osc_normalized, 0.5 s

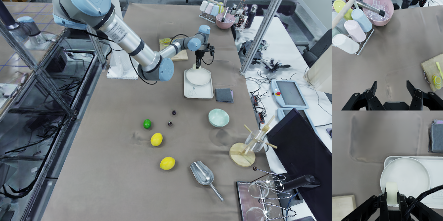R 603 -35 80, 0 1 -100, 2 -100 -1, 28. L 522 754 227, 8 -13 -99, -22 -97 11, 88. Camera 420 -1130 1005, -4 57 -82, 100 6 0

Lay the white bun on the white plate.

[0.009, -0.018, 0.002, 0.000, 0.000, 0.000, 0.34, 0.000, 0.000, 0.000, 0.000, 0.000, 0.000, -1.00]
